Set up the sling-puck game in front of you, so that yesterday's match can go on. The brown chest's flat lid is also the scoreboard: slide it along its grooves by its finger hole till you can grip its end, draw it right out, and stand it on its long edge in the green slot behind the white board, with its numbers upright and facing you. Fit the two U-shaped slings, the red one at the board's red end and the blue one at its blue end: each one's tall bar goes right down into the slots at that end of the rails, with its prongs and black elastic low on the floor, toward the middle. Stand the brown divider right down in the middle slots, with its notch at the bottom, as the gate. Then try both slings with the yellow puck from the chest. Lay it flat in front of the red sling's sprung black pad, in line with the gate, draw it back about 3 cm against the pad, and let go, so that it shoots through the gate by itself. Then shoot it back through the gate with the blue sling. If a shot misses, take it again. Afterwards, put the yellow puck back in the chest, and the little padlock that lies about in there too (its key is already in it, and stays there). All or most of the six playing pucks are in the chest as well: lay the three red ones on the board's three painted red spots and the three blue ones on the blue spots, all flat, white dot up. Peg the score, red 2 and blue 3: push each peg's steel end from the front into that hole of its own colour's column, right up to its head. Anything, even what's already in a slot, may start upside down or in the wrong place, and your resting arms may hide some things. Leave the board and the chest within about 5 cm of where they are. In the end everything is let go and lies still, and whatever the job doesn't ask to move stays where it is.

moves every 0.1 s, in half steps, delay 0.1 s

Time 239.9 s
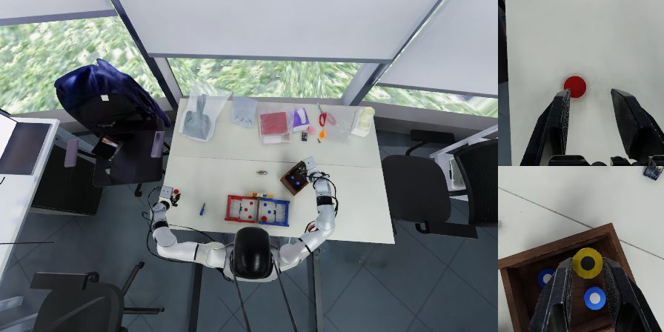C571 R568758336476576560593500537025e573711265 L406775307517575564597497477037e422714245

R501508508505504503490 L492502494
R503504507503504502490 L493502495
R503498507 L493502495
R501494506 L493502495
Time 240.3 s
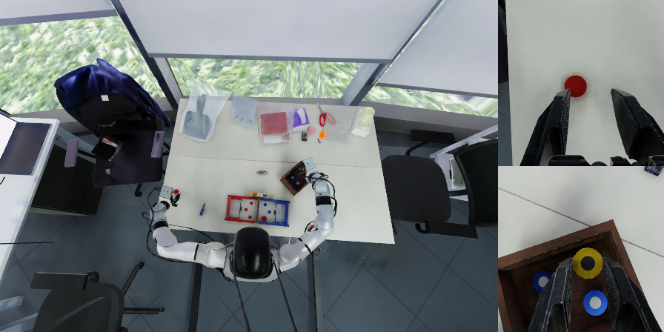C571 R568760337477576561593500536025e573712265 L405775307517575564597498478037e422714245

R504492505 L493502495
R503492502 L493502495
R503492502 L493502495
R503492502 L493502495
